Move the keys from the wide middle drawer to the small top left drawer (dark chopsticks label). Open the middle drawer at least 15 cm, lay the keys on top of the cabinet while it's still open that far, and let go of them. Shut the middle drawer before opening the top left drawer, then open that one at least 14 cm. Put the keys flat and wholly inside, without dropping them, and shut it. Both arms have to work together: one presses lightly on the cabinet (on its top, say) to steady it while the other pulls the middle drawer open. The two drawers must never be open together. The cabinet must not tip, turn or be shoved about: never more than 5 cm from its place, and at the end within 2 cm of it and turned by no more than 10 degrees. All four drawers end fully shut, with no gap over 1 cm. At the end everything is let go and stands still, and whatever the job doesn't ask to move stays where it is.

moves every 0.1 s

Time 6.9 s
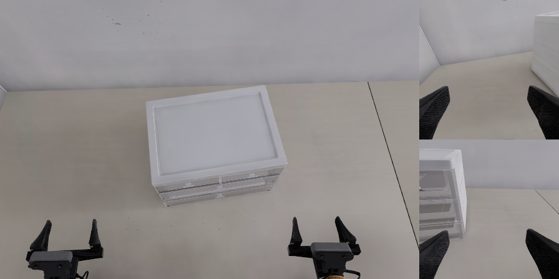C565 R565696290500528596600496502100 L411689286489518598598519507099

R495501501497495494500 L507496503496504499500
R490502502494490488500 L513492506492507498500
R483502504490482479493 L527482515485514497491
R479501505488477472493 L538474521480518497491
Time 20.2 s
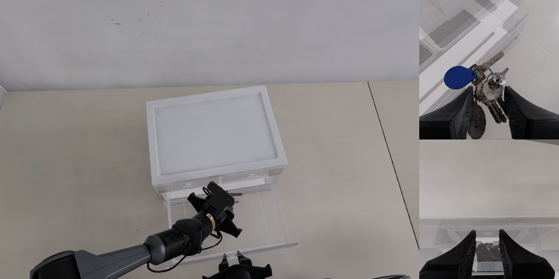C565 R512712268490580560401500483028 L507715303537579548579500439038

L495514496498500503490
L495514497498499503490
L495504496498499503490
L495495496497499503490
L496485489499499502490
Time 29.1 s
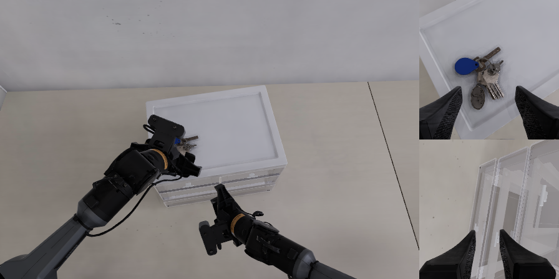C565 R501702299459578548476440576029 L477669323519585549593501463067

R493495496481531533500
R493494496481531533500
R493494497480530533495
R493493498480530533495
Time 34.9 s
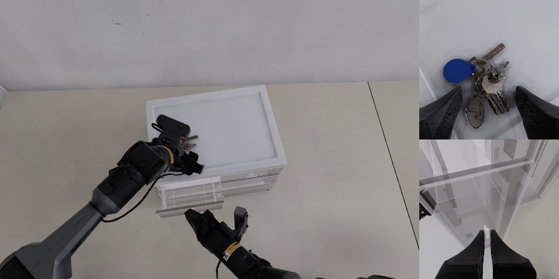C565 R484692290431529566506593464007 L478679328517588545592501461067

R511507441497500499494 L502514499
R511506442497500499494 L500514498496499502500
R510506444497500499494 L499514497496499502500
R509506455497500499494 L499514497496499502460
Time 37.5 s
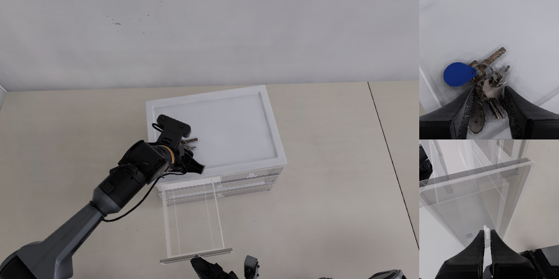C565 R488692265430530565506593464007 L478677326516588544592502462038

R500502500 L511460466513500496490
R500502500 L515468449512501496490
R500502499 L516477439510501496490
R500502499 L516492439507500496490
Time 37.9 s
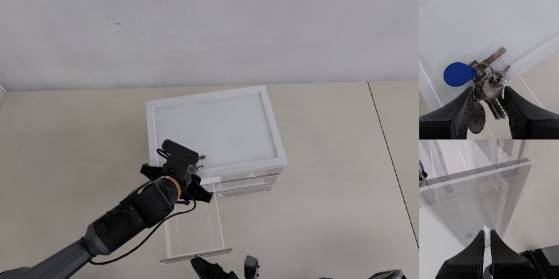C565 R488692265430530565506593464007 L484672309518584551591505460038

L516501442505499496490
R501502500 L511514461501496496490
R501502500 L507522478497493496490
R501502500 L504524494496494496490
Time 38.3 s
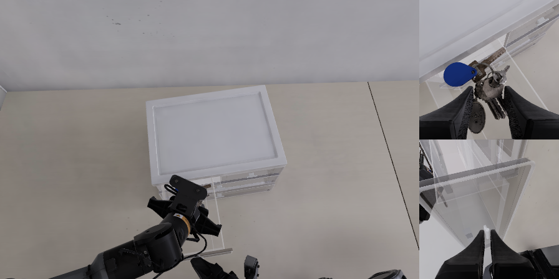C565 R488692265430530565506593464007 L487679295516585551593505463038

R501502500 L505523502497496497490
R501502500 L506523504498498497490
R501502500 L506523503497499497490
L505521503497500497490
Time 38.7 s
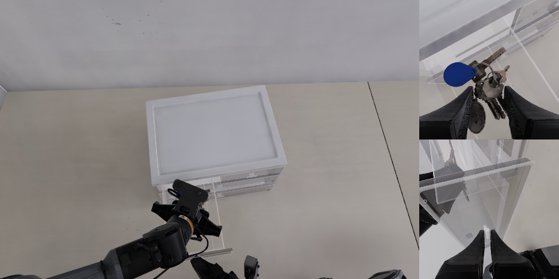C565 R488692265430530565506593464007 L487692295513588546594504466038

R501502500 L506520502497500498490
R501502500 L506514502498500498490
R501502500 L506510502499500497490
R501502500 L505504503500500497490
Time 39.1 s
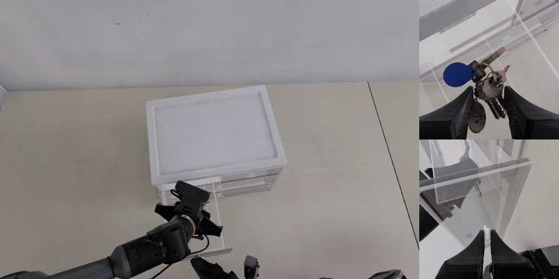C565 R488692265430530565506593464007 L488697295514589544594503466038

R501502500 L503503501
L502502500
L501502500
R501502500 L501502500
R501502500 L501502500
R501502500 L501502500
R501502500 L501502500
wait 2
R501502500
L500500500499500500514
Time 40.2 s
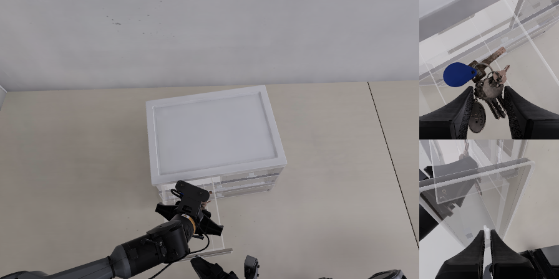C565 R488692265430530565506593464007 L488697295515589544594502466038

R501502500 L500498500499500500506
R501502500 L500489500501500500511
R501502500 L501480499502500499505
L500468500503500499500
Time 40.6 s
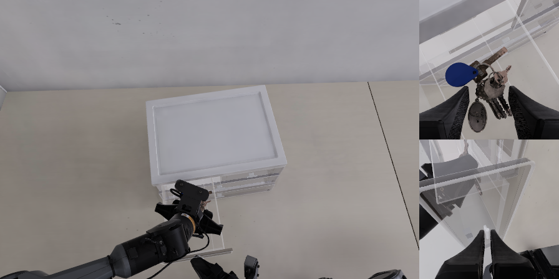C565 R488692265430530565506593464007 L488696296513589544594502467049

R501502500 L502455500505501498500
R501502500 L501447500506501496500
L500443500507501495500
R499502511 L485444502508499492500
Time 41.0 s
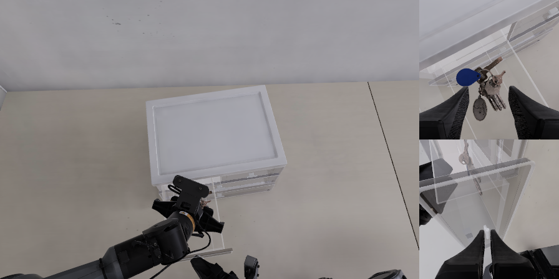C565 R488692265430530565506593464007 L488685296515587547594502467049

R498502522 L472445504508498490500
R495501540 L460450507508495489500
R492501553 L453458508508494489500
R491501561 L460469505507494491500
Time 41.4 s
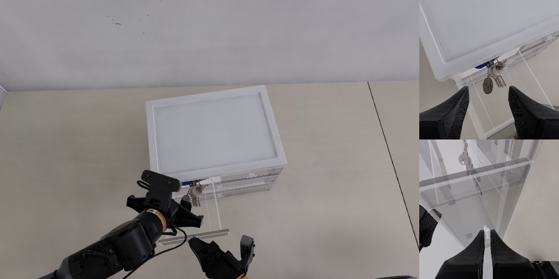C565 R486692278430530565506593463007 L476673297520582554596494472049

R491501564 L470475504506496492500
R490500565 L484481502504498494500
R489500566 L493484501504500495500
R491500556 L497486500503501496500
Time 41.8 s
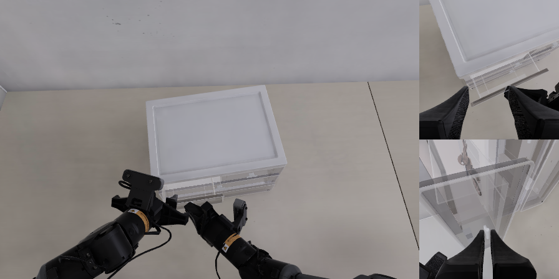C565 R482692299431531565506592462007 L471670298521580556597492475049

R492501546 L498486500503501497500
R493501534 L498486500503501497500
R494501527 L498486500503500497500
R495501517 L499488500503500497500
